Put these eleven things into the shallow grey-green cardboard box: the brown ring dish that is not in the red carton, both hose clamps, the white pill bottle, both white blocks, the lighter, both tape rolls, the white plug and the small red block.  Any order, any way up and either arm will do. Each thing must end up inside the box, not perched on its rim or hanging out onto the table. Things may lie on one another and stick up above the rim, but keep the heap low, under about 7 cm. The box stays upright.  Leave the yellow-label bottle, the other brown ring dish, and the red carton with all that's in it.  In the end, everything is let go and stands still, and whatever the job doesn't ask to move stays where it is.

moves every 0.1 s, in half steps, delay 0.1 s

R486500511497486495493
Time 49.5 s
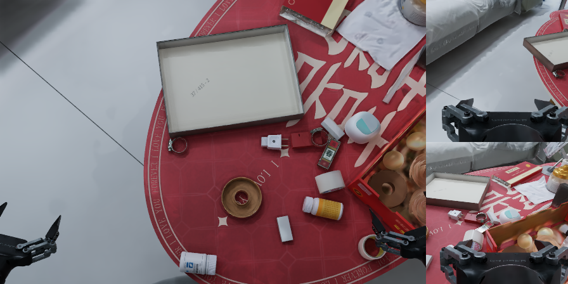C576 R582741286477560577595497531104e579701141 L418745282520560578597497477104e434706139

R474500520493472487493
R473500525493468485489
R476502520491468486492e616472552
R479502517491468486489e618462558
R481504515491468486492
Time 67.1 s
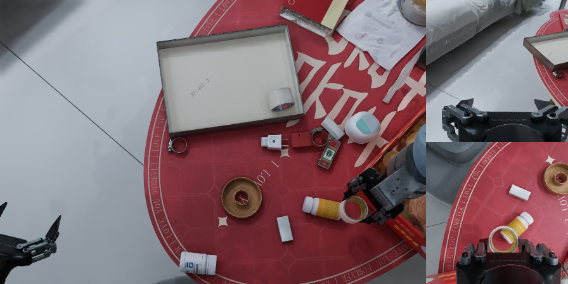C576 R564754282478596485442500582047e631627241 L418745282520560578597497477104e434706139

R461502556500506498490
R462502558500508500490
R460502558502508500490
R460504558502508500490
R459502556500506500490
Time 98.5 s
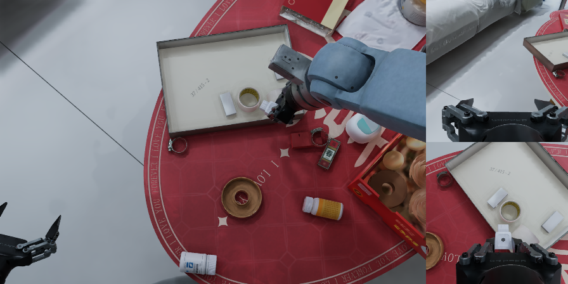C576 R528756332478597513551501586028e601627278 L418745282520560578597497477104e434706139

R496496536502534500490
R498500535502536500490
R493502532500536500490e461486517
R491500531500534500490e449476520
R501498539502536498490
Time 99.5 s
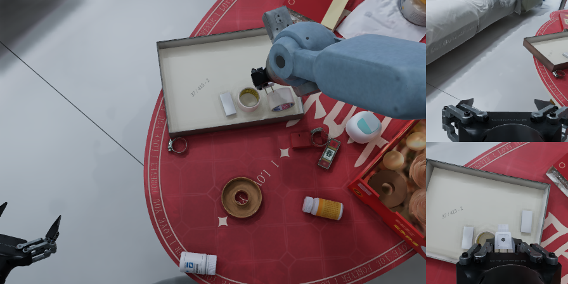C576 R525756349491597524594500534028e584623286 L418745282520560578597497477104e434706139

R489516550500534500490
R491534535502520502490e502564518
R499546513e523570511
R499552494
R496536501
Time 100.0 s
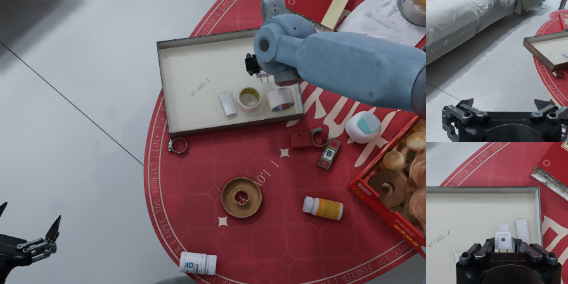C576 R525764356496597526599500516028e581634290 L418745282520560578597497477104e434706139

R497528503
R498524500e515540501
R500520500e518540500
R498518498
R498512500
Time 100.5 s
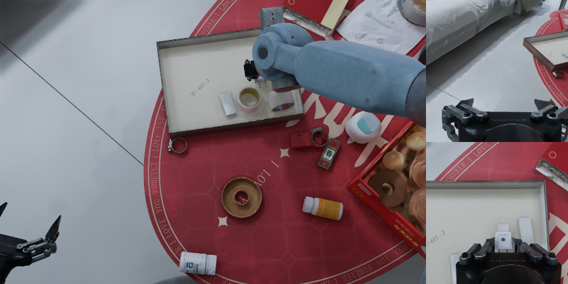C576 R524770357496597526599500515028e583642291 L418745282520560578597497477104e434706139

R498512500
R496512501
R498510500e508522498
R500508500500500500514e512522497
R500508498498500500510
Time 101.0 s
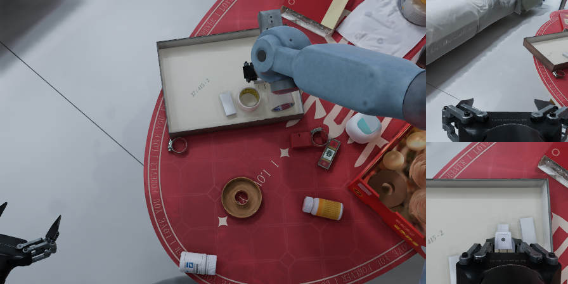C576 R524773357496596526599500516029e583645291 L418745282520560578597497477104e434706139

R498504500500500500508
hold
hold
hold
hold
hold
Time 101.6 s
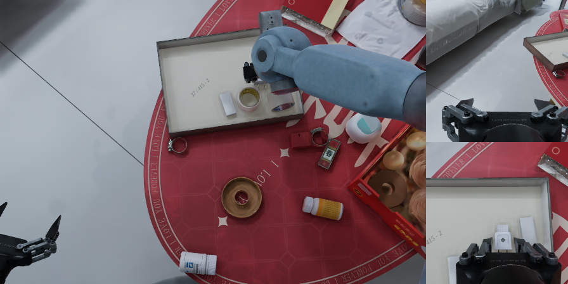C576 R524773357496597526599500515037e584645291 L418745282520560578597497477104e434706139

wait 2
R502470498
R502442498500498500500
R508428492500494502500
R518436480500492502500
R532452462500492500506
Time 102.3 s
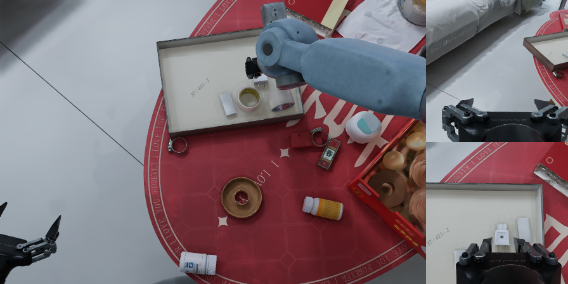C576 R525763355495596526598500518037e588640288 L418745282520560578597497477104e434706139

R537464453500490500506
R543480445498488498507
R543488443498488500500
R544496441498490500505
R546500438498490500500
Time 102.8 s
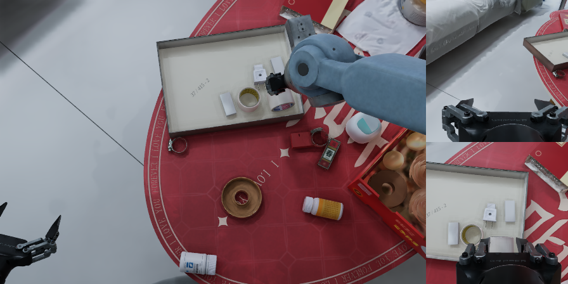C576 R535756344493596526596500527046e601632280 L418745282520560578597497477104e434706139

R544500439498488500505
R544500441498488500500e534470462
R542502441498488500500e529466463
R547502444500490498500
R529504463
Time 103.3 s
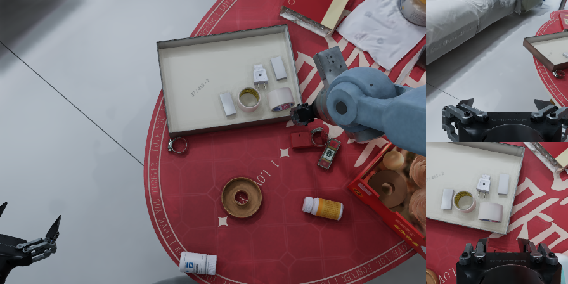C576 R547756330491597524593499537051e612627270 L418745282520560578597497477104e434706139

R519508467498496500500
R524508470500494502500e510480481
R529512465e506476482
R522506479500498498500
R511512487
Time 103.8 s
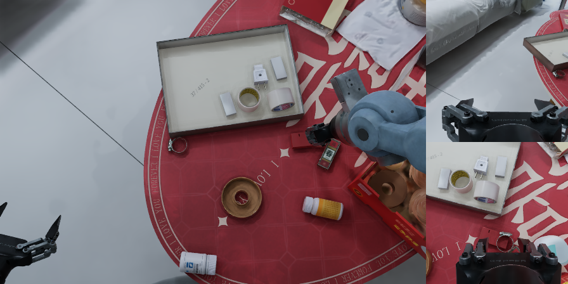C576 R553758322490596524591500541051e616625264 L418745282520560578597497477104e434706139

R508516492498498500500
R508520490e490492508
R511516493e486488509
R509512496500498500500
R508512498
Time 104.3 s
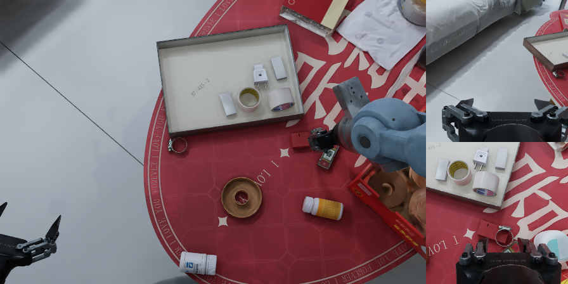C576 R554762320489597523590500543051e615624265 L418745282520560578597497477104e434706139

R507512496
R507512496e491494506
R505510497e489490507
R506504499
R504500501
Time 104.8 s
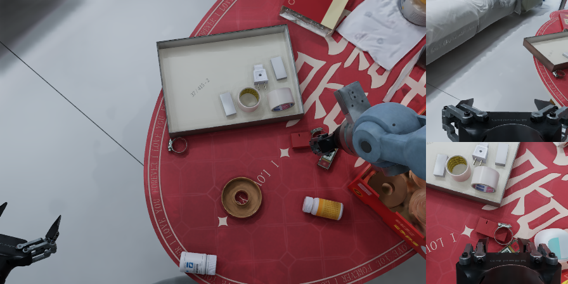C576 R555764319489597523590500544051e613623267 L418745282520560578597497477104e434706139

hold
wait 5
R498512502
R495524505
R493526506
R495522505
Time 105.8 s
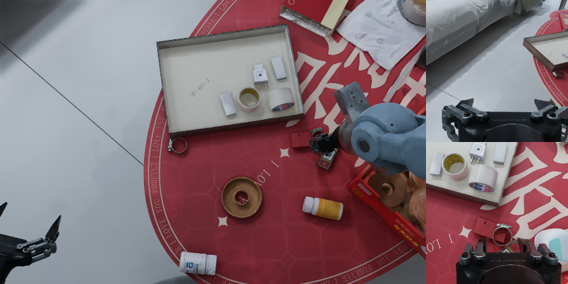C576 R555767320489597523590500543051e612625268 L418745282520560578597497477104e434706139

R497516505
R497514505
R495508505502498500460
R497502503502498500460
R498500500500500500460
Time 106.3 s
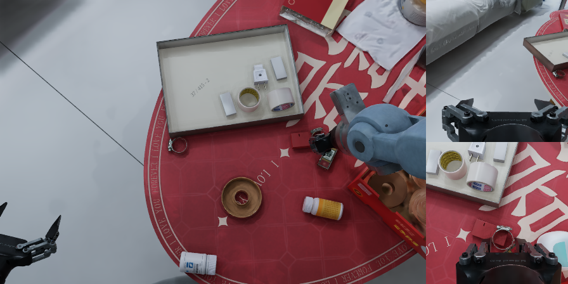C576 R555770321489597523590500543037e611627270 L418745282520560578597497477104e434706139

R498500498500500500466
R498500500500500500466
R498500500500500500466
R498486498
R500474500
R498456502
